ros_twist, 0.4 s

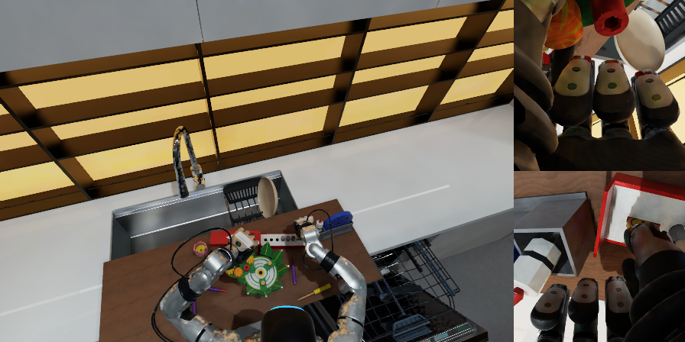R 400 -102 79, -19 0 -98, -98 -10 19, 19, tips 14 -90 143, 11 -120 141, 12 -90 92, 28 -90 92, 44 -95 87. L 276 102 219, 6 5 -100, 75 -66 1, 26, tips -7 94 135, -9 132 135, 0 97 84, 14 99 85, 28 102 82. Camera -56 61 1038, 63 1 -78, 1 -100 -1

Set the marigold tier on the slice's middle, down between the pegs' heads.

right_twist: {linear: {x: 0.000, y: 0.000, z: 0.000}, angular: {x: 0.00, y: 0.00, z: 0.00}}
right_gripper: {position: 0.022}
right_thumb: {thumb_x: 0.000, thumb_y: 0.000, thumb_z: 0.000}
right_index: {index_x: 0.000, index_y: 0.000, index_z: 0.000}
right_middle: {middle_x: 0.000, middle_y: 0.000, middle_z: 0.000}
right_ring: {ring_x: 0.000, ring_y: 0.000, ring_z: 0.000}
right_little: {little_x: 0.000, little_y: 0.000, little_z: 0.000}
left_twist: {linear: {x: -0.011, y: -0.116, z: -0.022}, angular: {x: 0.00, y: 0.00, z: -0.40}}
left_gripper: {position: 0.013}
left_thumb: {thumb_x: 0.000, thumb_y: 0.000, thumb_z: 0.000}
left_index: {index_x: 0.000, index_y: 0.000, index_z: 0.000}
left_middle: {middle_x: 0.000, middle_y: 0.000, middle_z: 0.000}
left_ring: {ring_x: 0.000, ring_y: 0.000, ring_z: 0.000}
left_little: {little_x: 0.000, little_y: 0.000, little_z: 0.000}
